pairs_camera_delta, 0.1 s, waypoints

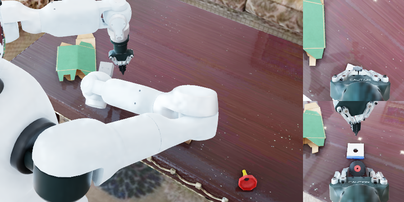R -131 -7 1340, 11 12 99, 98 16 -13, 51. L -113 -110 1391, 0 63 78, 99 -9 6, 0. Camera 1064, 0 -63 -78

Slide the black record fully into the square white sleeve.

R: position x=-8 y=-2 z=+5 rotation rx=+0.0 ry=+1.0 rz=+1.1 grip=-7 | L: position x=+0 y=+0 z=+0 rotation rx=+0.0 ry=-0.1 rz=-0.4
